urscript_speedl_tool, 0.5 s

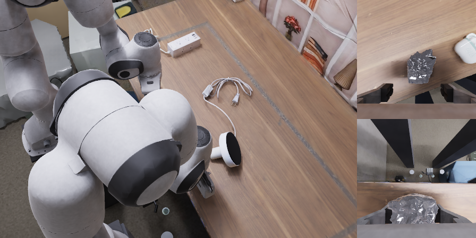R 47 964 357, 0 100 0, -46 0 89, 55. L -106 944 678, -1 100 0, 11 0 -99, 78. Camera 1004, 0 86 51, 100 0 0

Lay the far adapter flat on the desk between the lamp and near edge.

speedl(in_tool([0.001, 0.000, 0.019, 0.00, 0.00, 0.00]), a=5) # right
rq_move(95) # right
speedl(in_tool([0.000, 0.000, 0.000, 0.00, 0.00, 0.00]), a=5) # left
rq_move(0) # left
